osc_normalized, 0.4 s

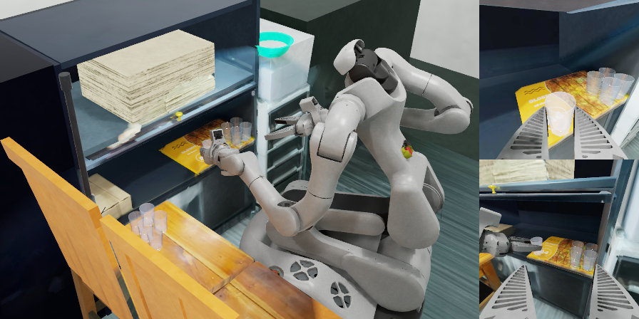R 336 -252 167, 92 2 -38, 2 -100 -1, 119. L 557 -143 87, 57 -71 -43, -78 -63 0, 49. Camera -221 1463 1256, 31 -76 -56, -93 -38 0

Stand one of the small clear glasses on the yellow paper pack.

[0.000, 0.000, 0.000, 0.000, 0.000, 0.000, -0.98, 0.069, -0.279, -0.003, 0.000, 0.003, -0.093, 0.27]
